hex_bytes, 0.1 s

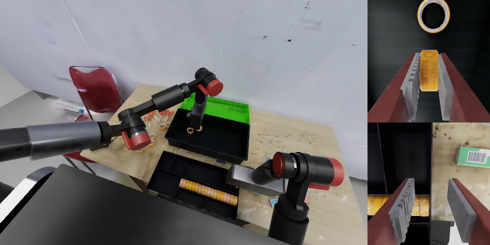R 207 577 158, 5 99 13, 95 0 -31, 29. L 60 594 448, 0 100 0, 30 0 95, 13. Base. Head 18 52. Camera 660, -1 78 62, 100 1 0

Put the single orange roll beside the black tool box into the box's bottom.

80080080080080080097F7FE7FC823800800800FFF800800800800800
